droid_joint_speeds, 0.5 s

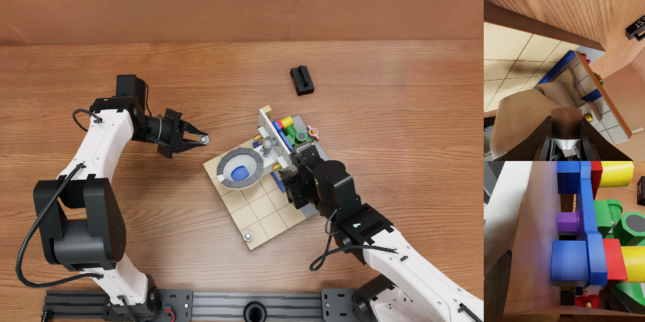R joints 29 64 28 -1 0 1, 293 -85 132, 69 38 -62, 48 -88 0, 56. L joints 3 107 77 -54 54 -62, 363 126 150, 9 -81 -58, 84 -25 48, 22. Camera 25 33 888, 36 0 -93, 0 -100 0

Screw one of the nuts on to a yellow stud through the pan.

[0.00, 0.00, 0.00, 0.00, 0.00, 0.00, 0.46, -0.02, 0.09, 0.09, -0.12, 0.18, 0.76, 1.00]
